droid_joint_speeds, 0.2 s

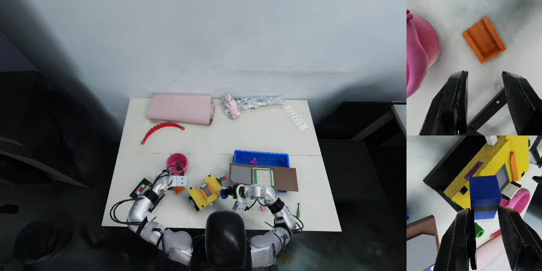R joints -46 -50 24 -16 -19 -45 72, 238 -37 169, 14 61 -78, -6 79 61, 24. L joints -71 81 -73 -4 -18 24 -59, 281 224 105, 10 -13 -99, -99 -2 -10, 34. Camera 15 51 1146, 47 3 -88, 4 -100 -1

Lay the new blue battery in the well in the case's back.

[-0.71, 0.45, 0.49, 0.29, -0.18, -0.22, 0.27, 0.84, 0.48, -0.04, 0.45, -0.05, -0.36, 0.53, 0.27, 0.57]
